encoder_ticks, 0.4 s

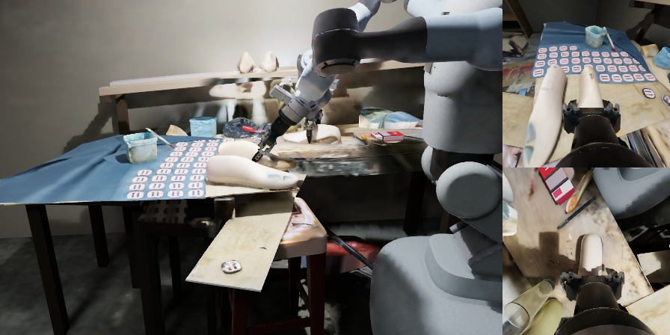R joints 65 42 -133 96 -19 34 -36, 416 -408 15, -3 -12 -99, 23 96 -13, 94. L joints 152 82 -98 -85 -142 -11 -65, 588 -62 33, 60 1 -80, 9 -99 5, 80. Camera 336 1107 463, 20 -91 -36, -98 -21 0
2788,2526,535,3139,1834,2440,1634,94,3778,2977,937,1077,432,1921,1307,80

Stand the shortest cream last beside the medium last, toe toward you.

2787,2526,535,3139,1835,2440,1635,39,3779,2974,936,1075,434,1919,1308,96
